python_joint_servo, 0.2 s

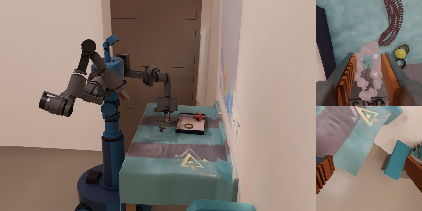R joints 74 -2 -113 106 126 -9, 217 -487 382, 57 0 -82, 48 -81 33, 68. L joints 0 110 -45 -93 81 34, 398 0 67, 2 -16 -99, -99 15 -5, 23. Camera 517 -1776 818, -10 93 -34, 99 10 0
right.servo_j([1.286, -0.040, -1.980, 1.857, 2.197, -0.163])
right.gripper.move(0.068)
left.servo_j([-0.007, 1.917, -0.781, -1.627, 1.421, 0.600])
left.gripper.move(0.023)

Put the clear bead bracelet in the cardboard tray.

left.servo_j([-0.073, 1.853, -0.792, -1.658, 1.427, 0.643])
left.gripper.move(0.020)
